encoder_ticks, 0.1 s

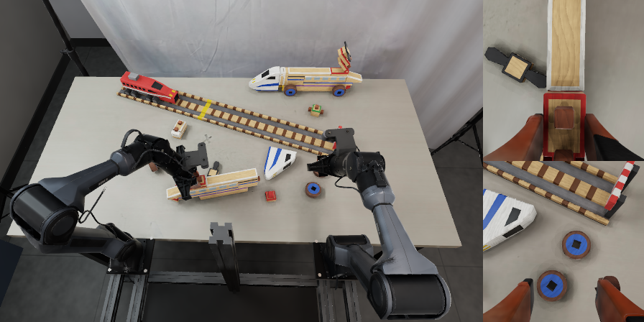R joints -5 57 -36 5 46 -6, 228 -276 171, 50 5 -87, 11 -99 0, 51. L joints -35 78 -44 -18 49 55, 196 114 116, 9 -31 -95, -97 -22 -2, 31. Camera -192 -49 903, 50 3 -86, 3 -100 -2
1991,2695,1643,2101,2569,1974,51,1654,2938,1544,1845,2601,2676,31

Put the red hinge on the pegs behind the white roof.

1991,2695,1643,2101,2569,1974,51,1654,2938,1544,1846,2601,2676,21
